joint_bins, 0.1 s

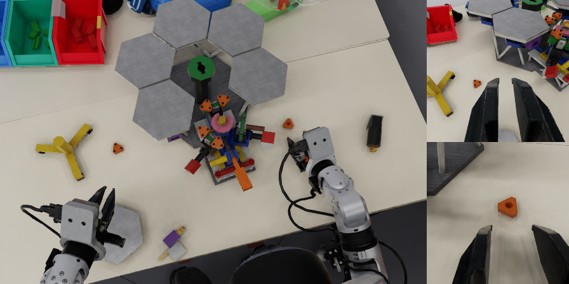R joints -11 -20 -7 -21 19 55 5, 336 -177 32, 85 14 -50, 16 -99 -1, 36. L joints 12 67 53 -36 -81 57 -17, 261 214 208, 83 -41 -38, -45 -89 -1, 12. Camera 83 70 929, 30 -7 -95, -22 -98 0

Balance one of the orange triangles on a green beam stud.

127 128 128 130 128 127 128 112 128 128 128 128 128 128 128 33
